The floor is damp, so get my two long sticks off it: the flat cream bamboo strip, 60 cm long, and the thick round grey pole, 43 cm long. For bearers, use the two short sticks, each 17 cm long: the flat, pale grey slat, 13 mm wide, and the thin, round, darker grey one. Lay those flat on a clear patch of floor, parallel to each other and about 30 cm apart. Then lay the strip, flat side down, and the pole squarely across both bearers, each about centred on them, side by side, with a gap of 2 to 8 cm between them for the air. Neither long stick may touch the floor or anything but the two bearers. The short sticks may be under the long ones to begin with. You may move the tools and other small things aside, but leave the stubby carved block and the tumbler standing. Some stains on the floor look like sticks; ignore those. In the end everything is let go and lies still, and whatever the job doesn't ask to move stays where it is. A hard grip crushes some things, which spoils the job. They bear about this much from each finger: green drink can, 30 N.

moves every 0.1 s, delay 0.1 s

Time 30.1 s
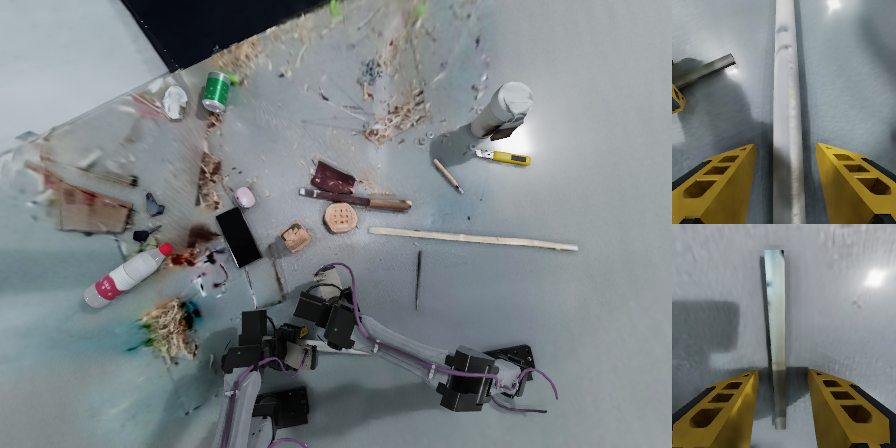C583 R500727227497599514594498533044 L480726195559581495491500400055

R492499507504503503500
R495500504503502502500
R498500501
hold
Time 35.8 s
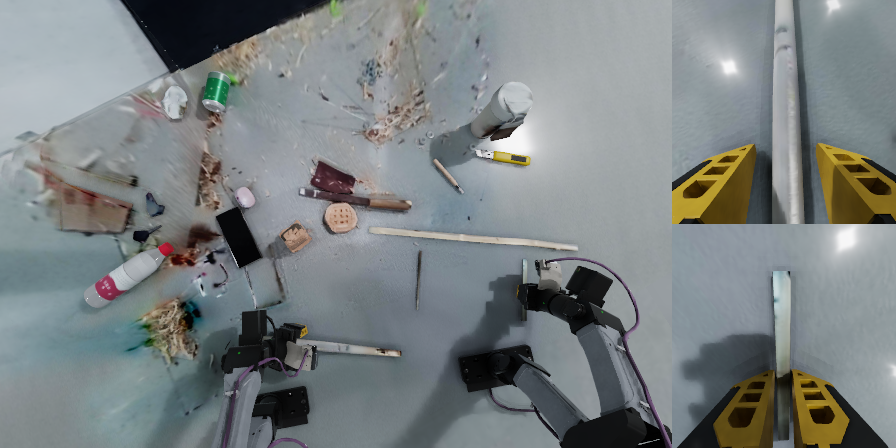C583 R633727232501598517600500491012 L480726195559581495491500400055

R501497502
R501498501
hold
hold
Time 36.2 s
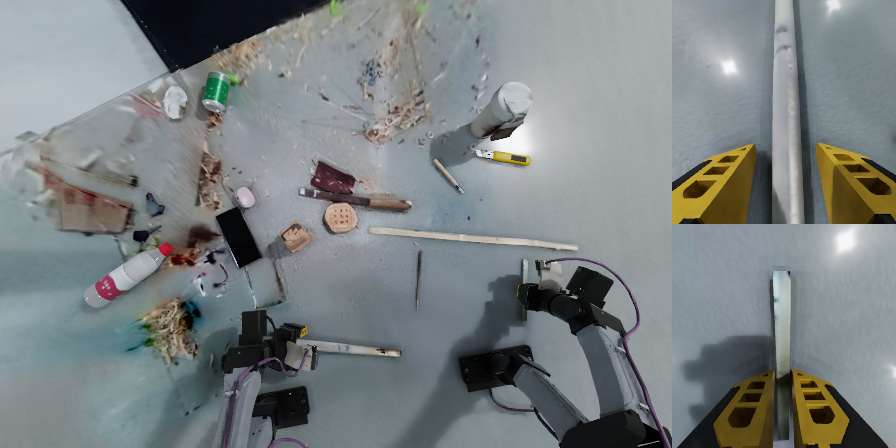C583 R633727232501598518600500491012 L480726195559581495491500400055

hold
hold
R500500500500500500540 L500500500501500500460
R500500500500500500540 L500500500500500500460
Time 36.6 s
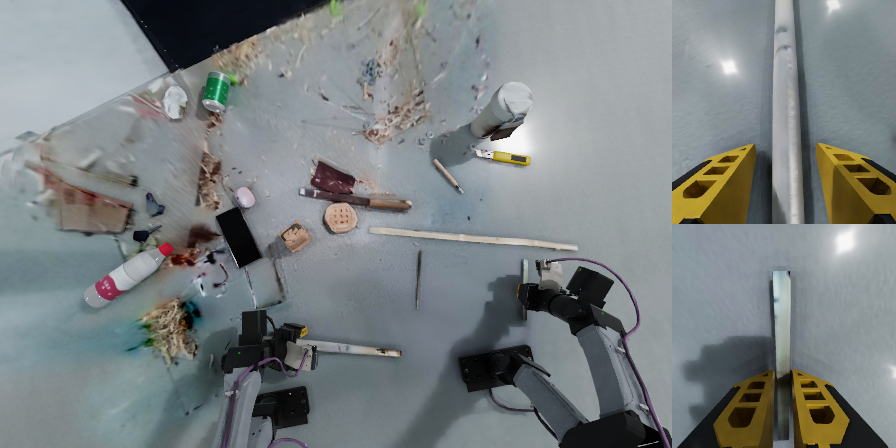C583 R633727232502598519600500491018 L480726195559581495491500400046

R500500500500500500529 L500500500500500500464
L500500501501500500475
R498491497499500501500 L500500501501500500475
R497482494498500501500 L500500501501500500475
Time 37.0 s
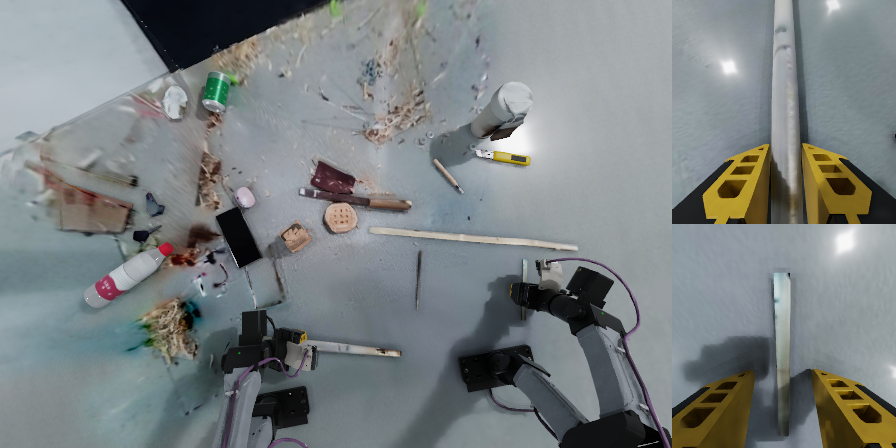C583 R633726233502598519600500491052 L480726195559581494491500400026

R496470498498496501500 L501487498499500500490
R495462502498492502500 L502474496498500500490
R492469510499484502500 L515464502
R488481512499477502500 L527460512
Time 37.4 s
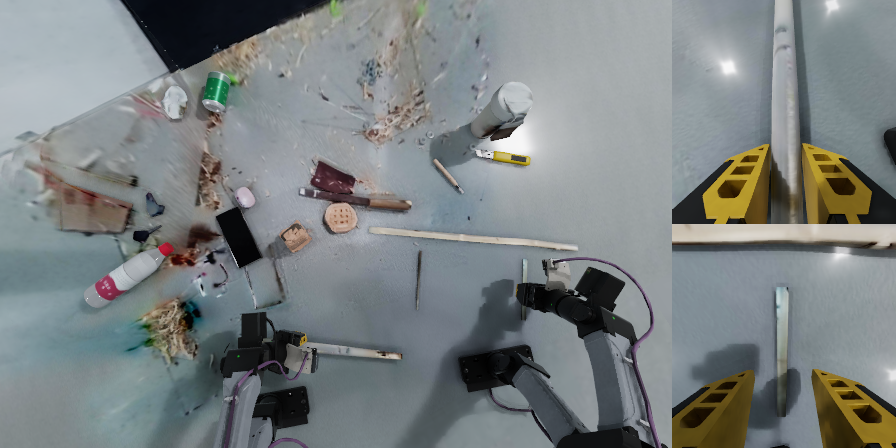C583 R634718234503598521600499494052 L480723194559581494490500400026

R482491515498468503500 L546470521
R480495521499462503500 L558481527497496500490
R482495529501459503500 L568488534499494500490
R482494533503457502500 L572492545502492499490
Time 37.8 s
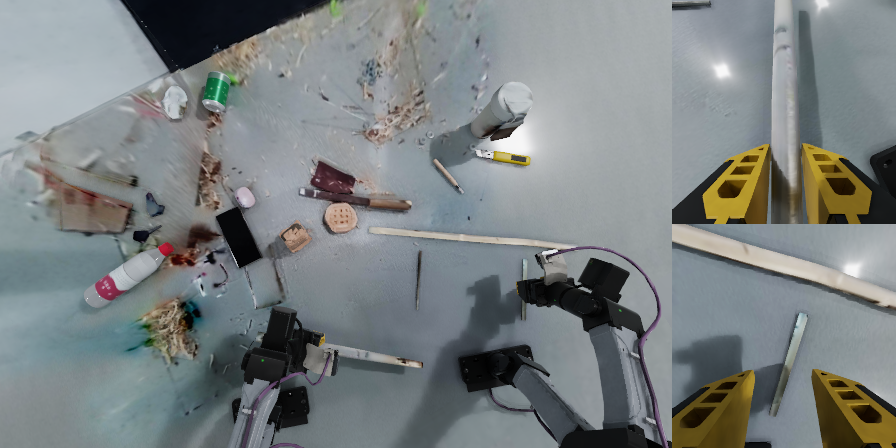C583 R630715240496597523597499523052 L494715195557581487483496402026

R482493533503457503500 L576491554506490498490
R481494531503456503500 L579490558509490497490
R480495528502456504500 L582490556509490496490
R478496525500455505500 L583490552509491496490
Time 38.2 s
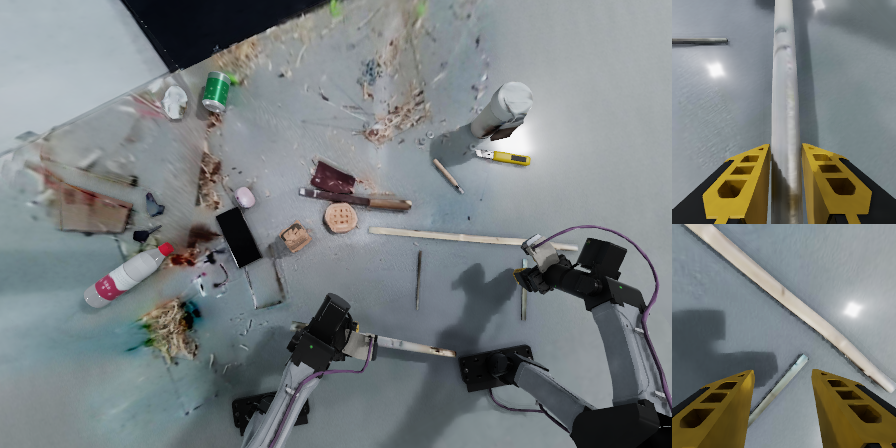C583 R627714251487596524580496560052 L517714203556582485484492402026

R477496524499455506500 L584491548508492496490
R476497522498455506500 L585491544508493496490
R476498519497457506500 L585492541508493496490
R476498515496459506500 L585492539508493496490
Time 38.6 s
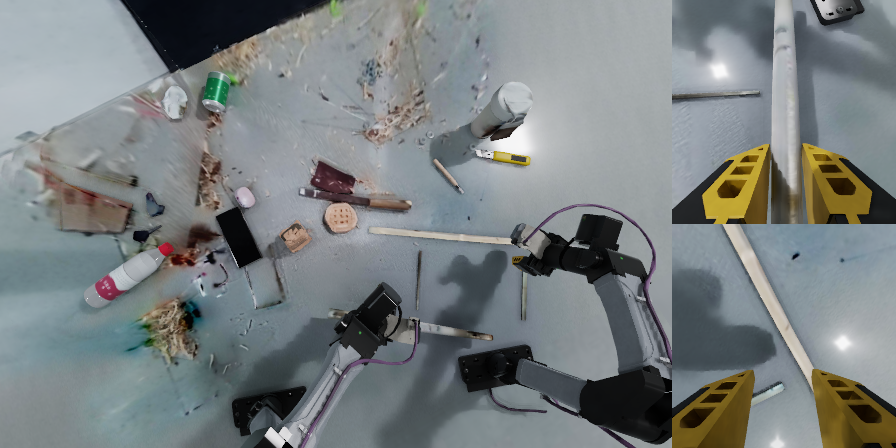C583 R622712262477595519548494587052 L541714212555582486486493401026

R479506509495465506500 L586492538508493495490
R482515504494471506500 L585493537507494496490
R485528496493480506500 L579497533506494497490
R488536494493487505500 L572501528504494498490
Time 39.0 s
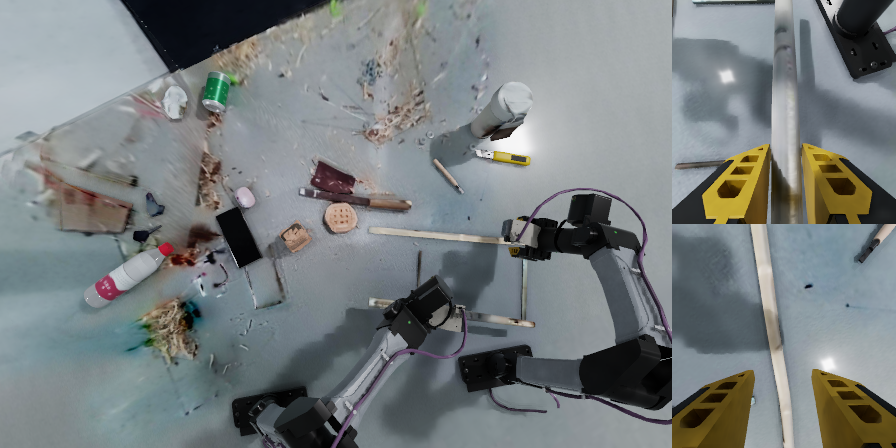C583 R619714268471595511518494598052 L567712220558581490487497401026

R490532494495493505500 L551514522503495500490
R491529495496496504500 L535525518503495500490
R492525495496497504500 L518527514503495501490
R492523497496498503500 L511522515504496500490
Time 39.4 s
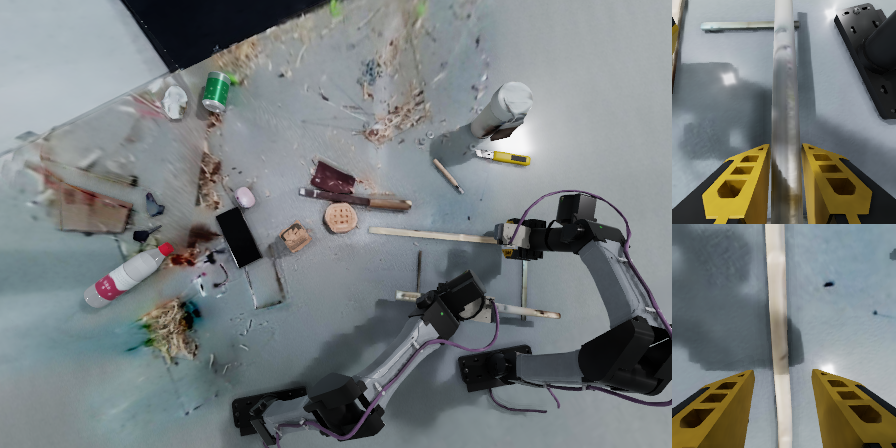C583 R618721267469595507511496599052 L582717223558581490488497401026

R492519496496498503500 L512513515506496497490
R492515495495498504500 L514510515506497496490
R492512494495498504500 L514512515506497495490
R492511493495499504500 L514515515507498495490
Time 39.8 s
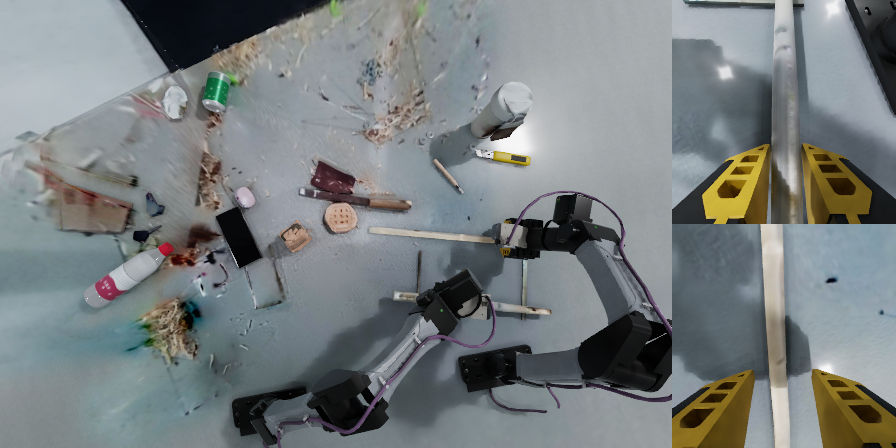C583 R618724268469595508511495599052 L582721223556582490490495401026

R492511493495499504500 L513514515507498496490
R492511493494499504500 L514511515507498496490
R493509493495499503500 L514508515507498495490
R494505495496499502500 L514506515507498495490
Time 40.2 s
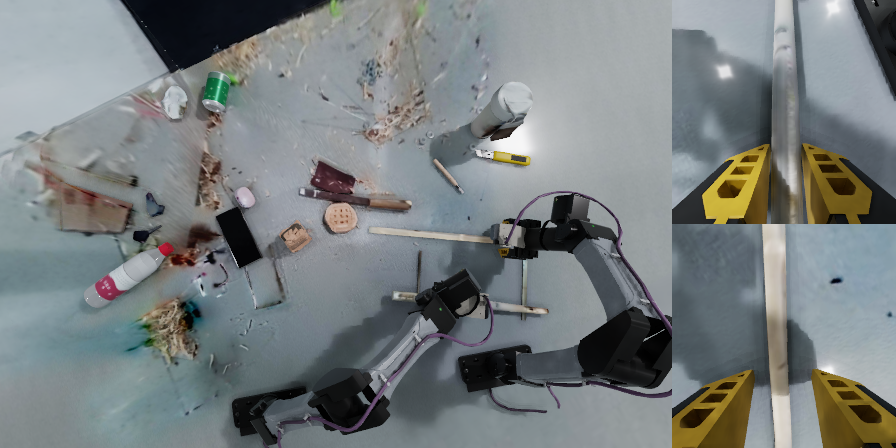C583 R617726267467594506510497599052 L582723223555583490490494401026

R496500496 L514505515507498495490
R498499496 L514505514507498495490
R499500496 L513504513506498495490
R500500496 L510502511505498496490
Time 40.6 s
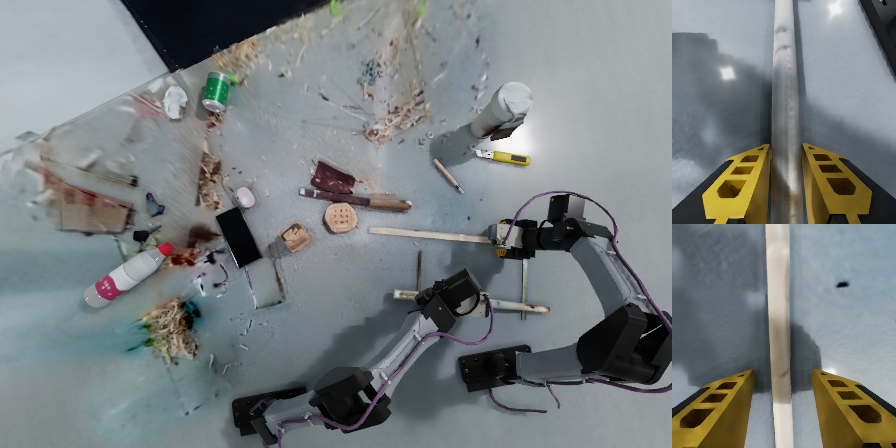C583 R616727267466594505510498600052 L583724224557582492491497400026

R500500497 L507500508504499497490
R500500498 L504499505
L503499503
hold
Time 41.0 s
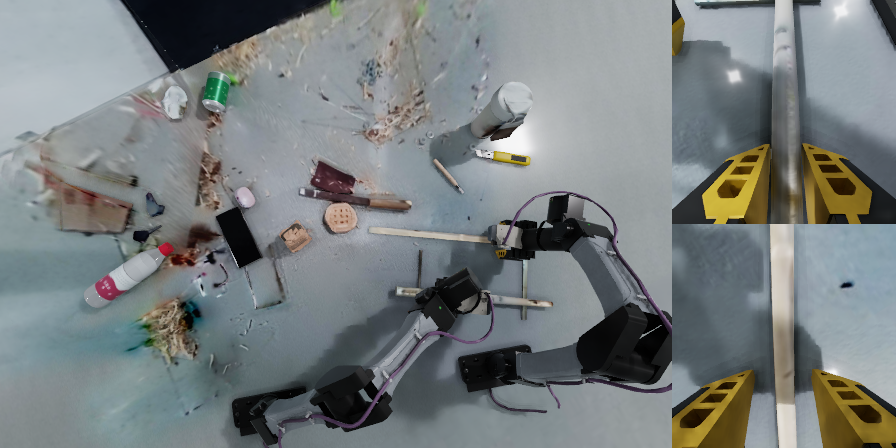C583 R616727266466594503510500600052 L585725227559581496492501400026

hold
hold
hold
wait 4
R501499501501500500460 L500500499499500500528
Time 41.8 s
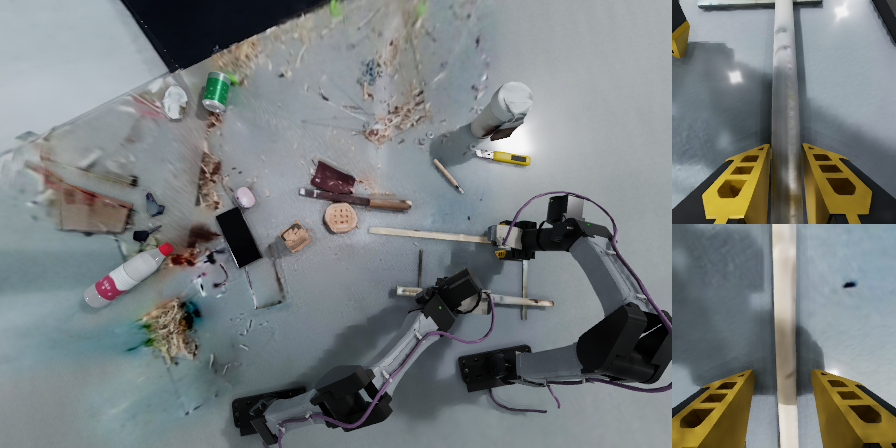C583 R616727266466594503510501600052 L585725227559581496492501400026

R501499501501500500460 L500500499499500500528
R501499501501500500468 L500500499499500500523
R501499501501500500480
R501499501501500500480 L498489498499500501500
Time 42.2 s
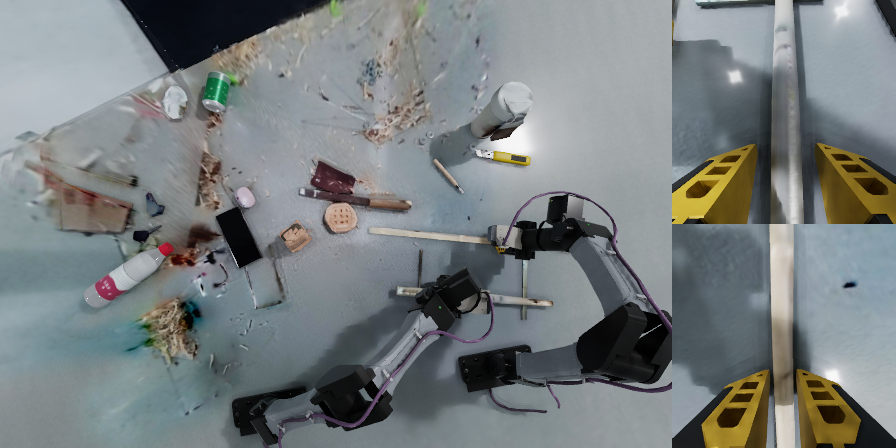C583 R616727266466594503509501600021 L585725227559581496492501400052

R500499501500500500480 L495481496498500503500
R499488497499500500490 L492462495498499502500
R498476494497500500490 L488445493
R498468483 L468441485499494502500
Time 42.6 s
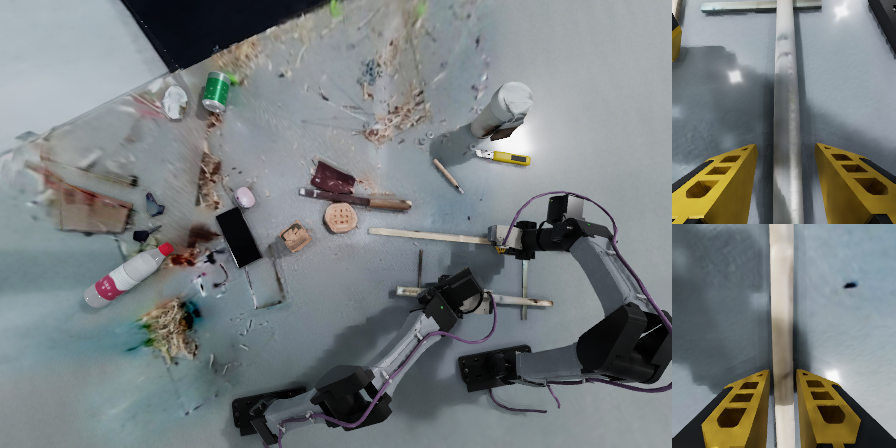C583 R616726265466594502509502600021 L585723227558581496492500400052

R497463474 L451433479501490501500
R495468459500500500490 L435434475502485500500
R493478448 L432440478503483500500
R493493442 L434453481504481500500
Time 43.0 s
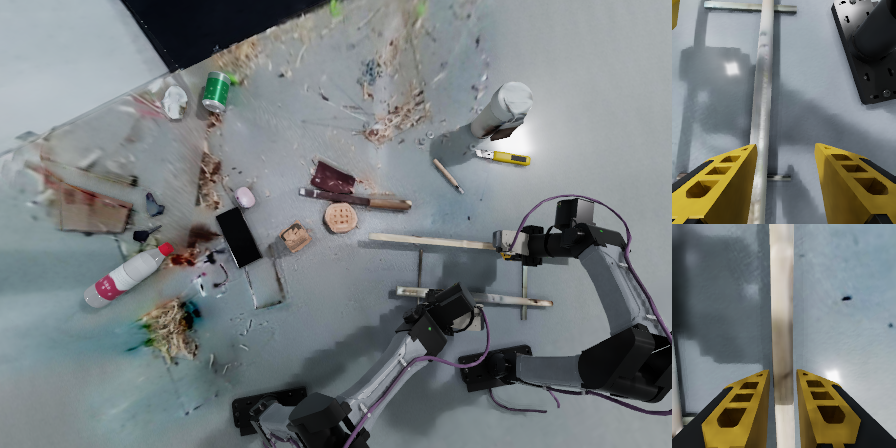C583 R614718259466594502508501600021 L570709217556583497498497400052

R495501446 L433462484503480501500
R499509465501501500490 L441469489503481502500
R501514483504501499490 L449471494503483501500
R503514497506501499490 L466479499503488501500
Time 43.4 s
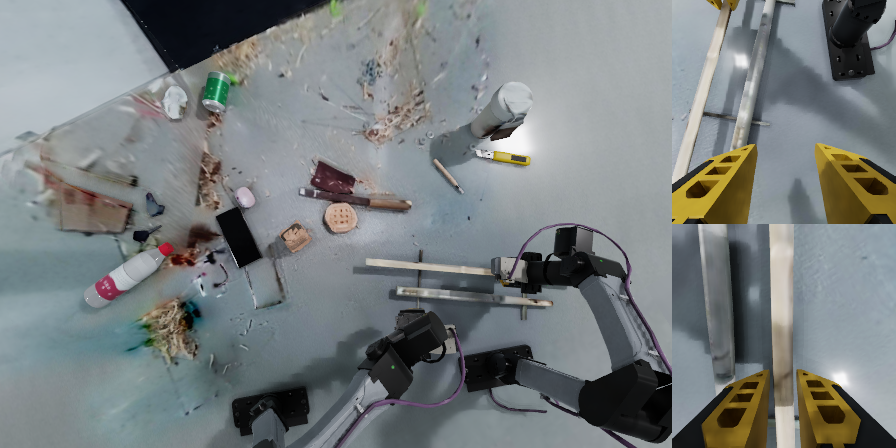C583 R612719243464593497509506599021 L553699209555583505512499401052

R504512504507501498490 L476490501501491502500
R504511506506501498490 L483495503501493503500
R504511505505501499490 L484498502500494504500
R503509503504501499490 L485497502501495503500
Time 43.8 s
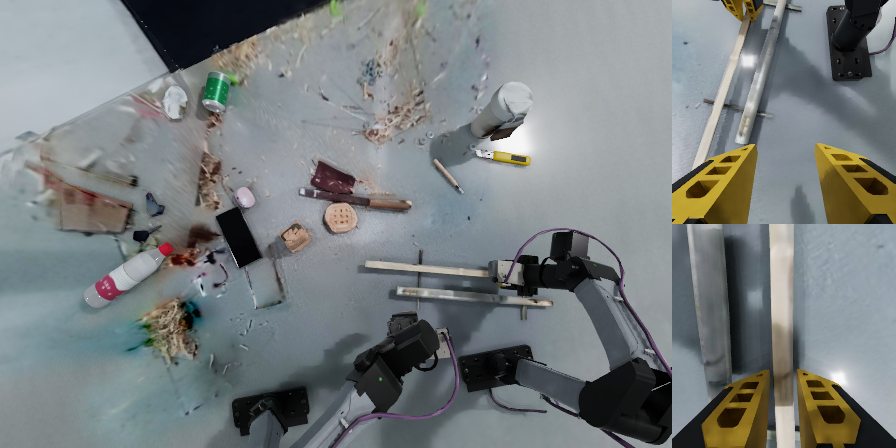C583 R613722243465594500509503600021 L549696209556583509517500401052

R502507501503501499490 L485497501500495503500
R502506500 L486496500500496503500
R502505500 L491495500501497501500
R502505499 L495497499
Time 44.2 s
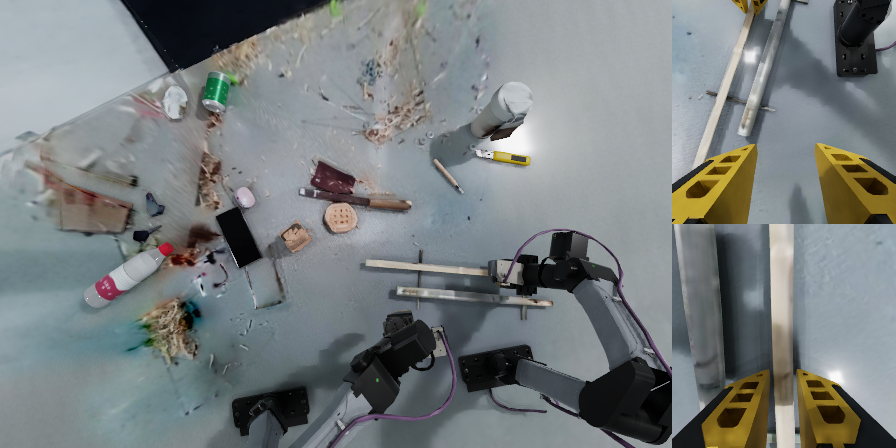C583 R613723244465594502509501600021 L546695210553584511520500402052

R501504499 L498500499
R501503499
hold
hold
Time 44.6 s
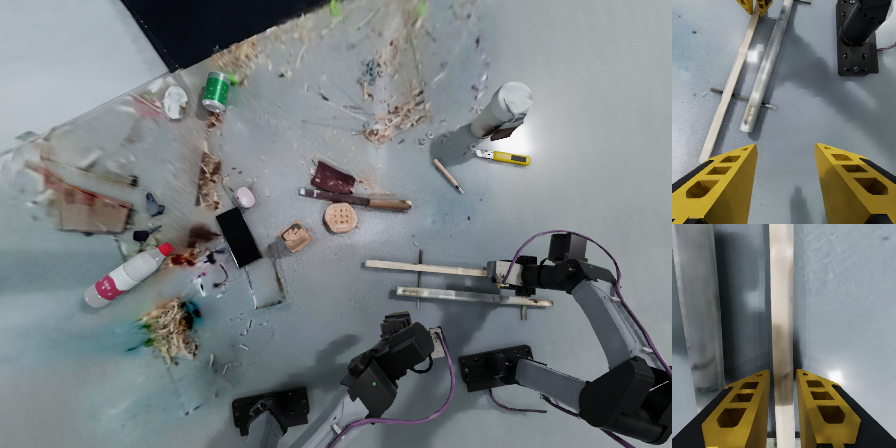C583 R613725243465594502509501600021 L545695210553584513522501402052

hold
hold
hold
hold
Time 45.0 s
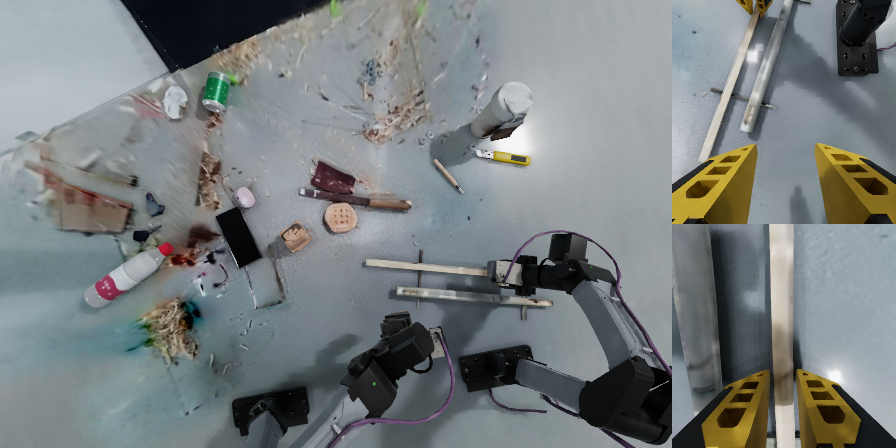C583 R613725243465594503509500600021 L545695210553584513522501402052

R500499500500500500524
R500499500500500500524
R500499500500500500520
hold
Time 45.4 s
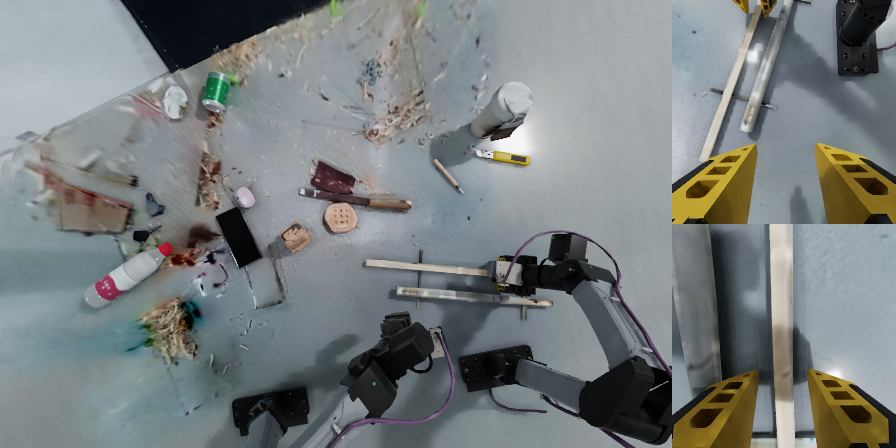C583 R613725243465594503509501600044 L545695210553584513522501402052

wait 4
R499490497499500501500
R498481494497500501500
R501463496
R504449500499501501500
R522444507500506500500
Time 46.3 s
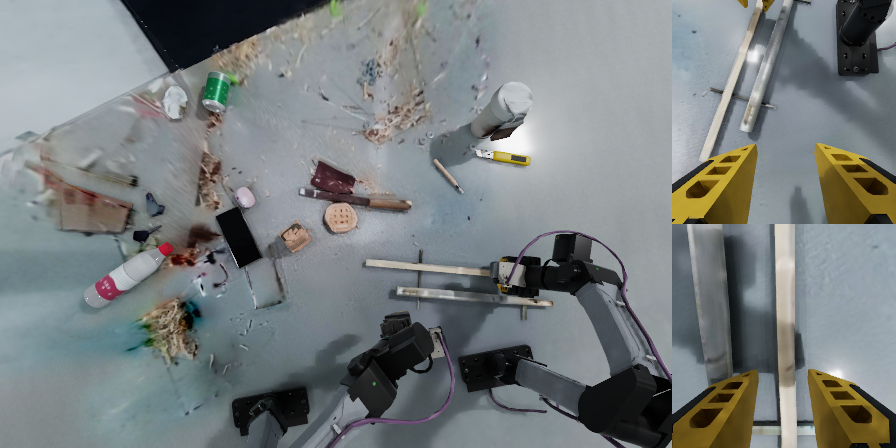C583 R614719243465594503510501600044 L545695210553584513522501402052

R536447507499510500500
R548454506497514501500
R551460505495514502500
R550468503493514504500
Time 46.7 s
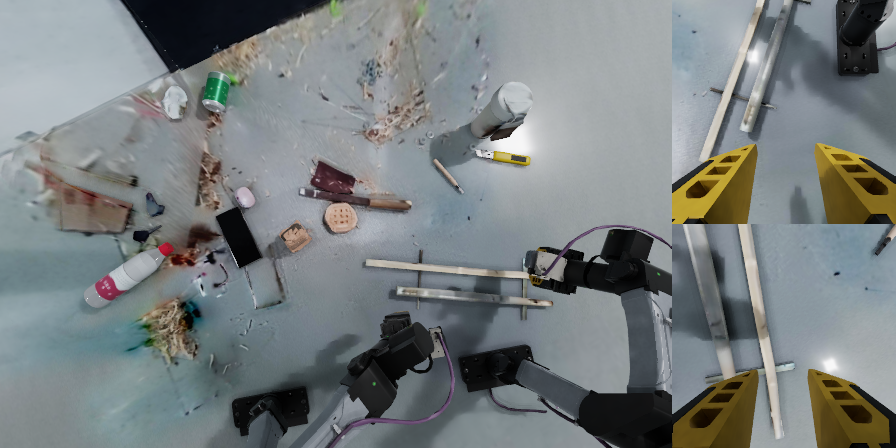C583 R628701250470594515524493597044 L545695210553584513522501402052

R548472503493513505500
R538477502493511505500
R530481501494509505500
R513491498494504505500
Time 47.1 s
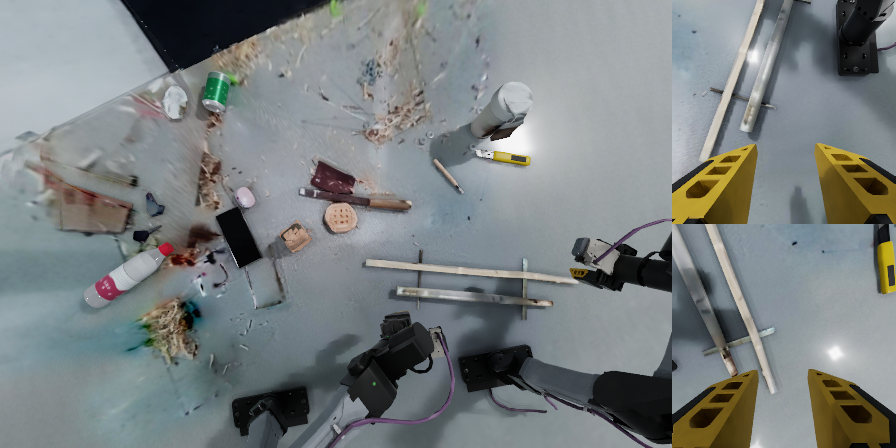C583 R646691253472594519540493591044 L545695210553584513522501402052

R502498496494502505500
R496503496494500505500
R496503498495500504500
R498503500496499503500
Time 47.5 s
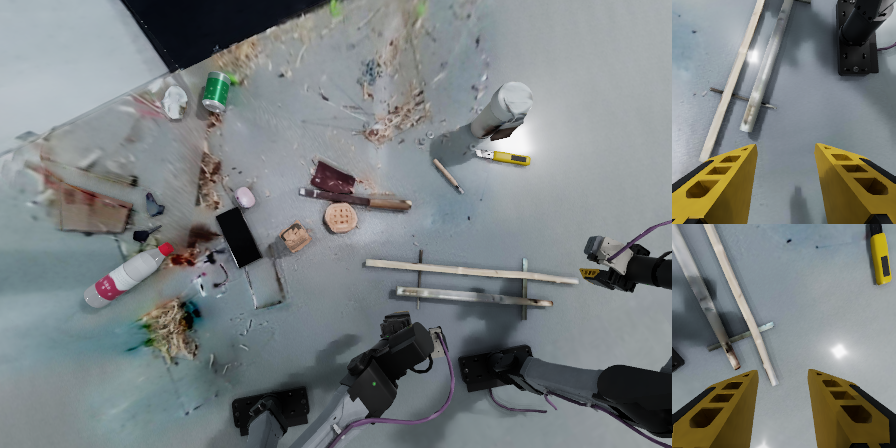C583 R648689253471594518543496590044 L545695210553584513522501402052

R499503501497499503500
R499503501497499502500
R498502500
hold
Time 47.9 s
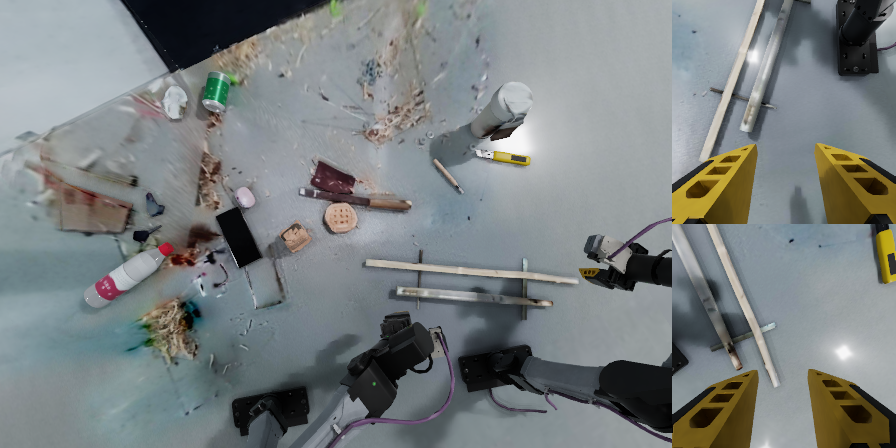C583 R648690253469594515543499590044 L545695210553584513522501402052

hold
hold
hold
hold
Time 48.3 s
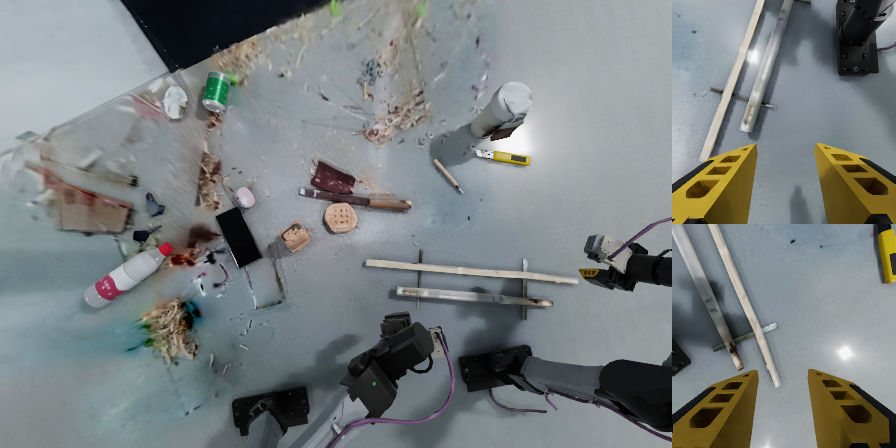C583 R648689252468594515543500590044 L545695210553584513522501402052

hold
hold
hold
hold
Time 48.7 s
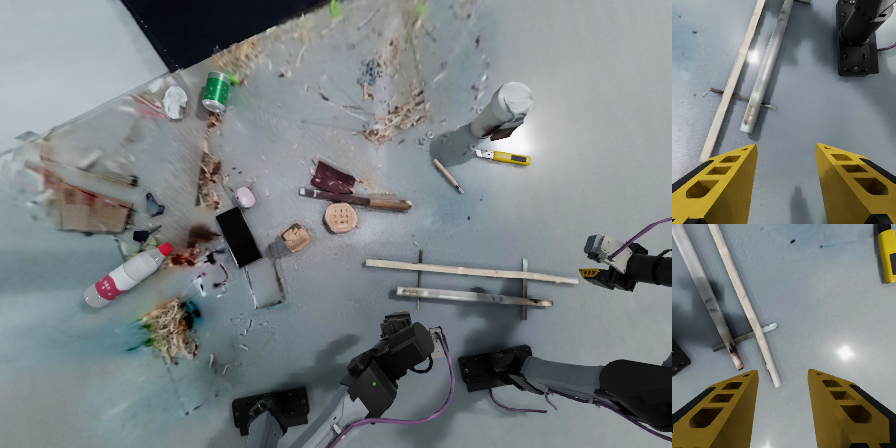C583 R648689252468594515543500590044 L545695210553584513522501402052

hold
hold
hold
hold
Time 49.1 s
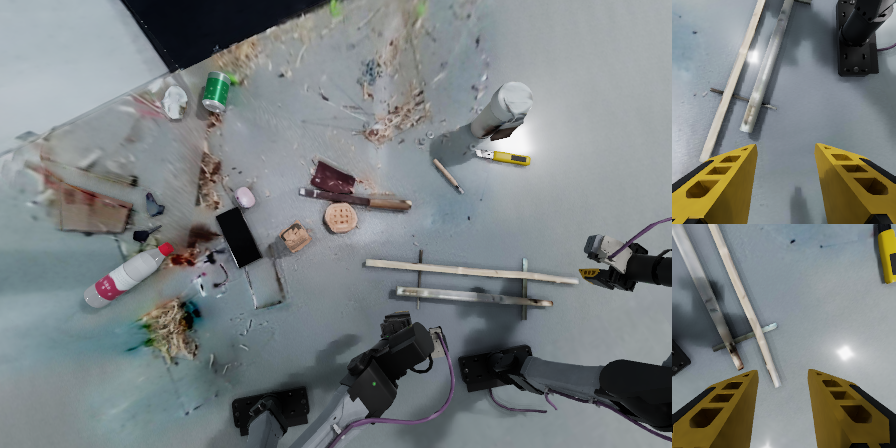C583 R648689252468594515543500590044 L545695210553584513522501402052

hold
hold
hold
hold
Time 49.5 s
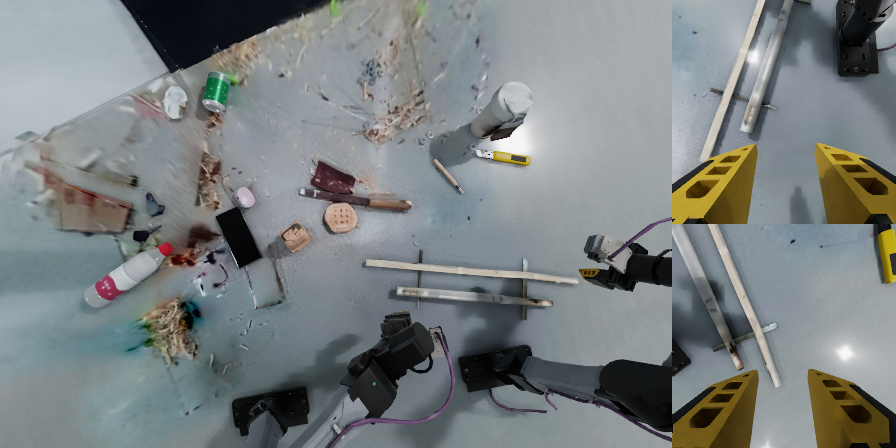C583 R648689252468594515543500590044 L545695210553584513522501402052

done
